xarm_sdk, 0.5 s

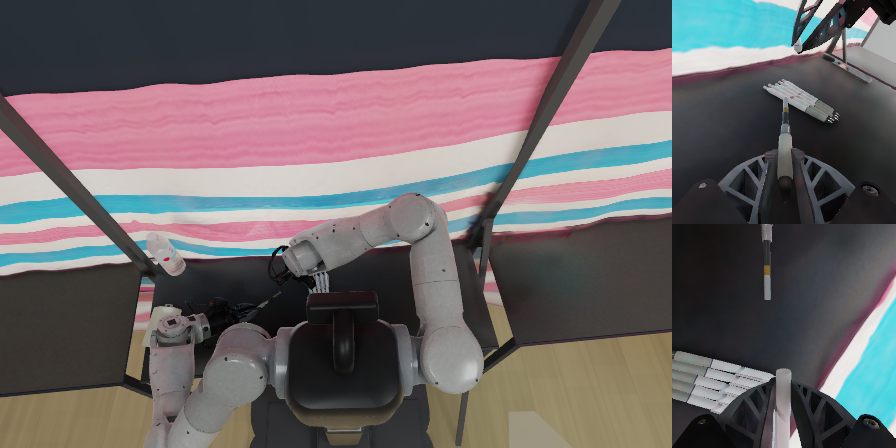R 351 137 117, 22 20 -96, 75 59 30, 10. L 252 270 65, 44 -80 -41, -74 -58 33, 10. Camera -189 2 1287, 52 1 -85, -1 -100 -2
right.set_servo_cartesian([351.2, 136.6, 117.3, 162.8, -0.9, 128.5])
right.set_gripper_position(108)
left.set_servo_cartesian([252.1, 269.7, 65.1, 141.3, -58.4, -17.6])
left.set_gripper_position(107)

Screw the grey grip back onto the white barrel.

right.set_gripper_position(0)
left.set_servo_cartesian([279.0, 240.5, 110.6, 119.3, -45.5, -1.3])
left.set_gripper_position(0)
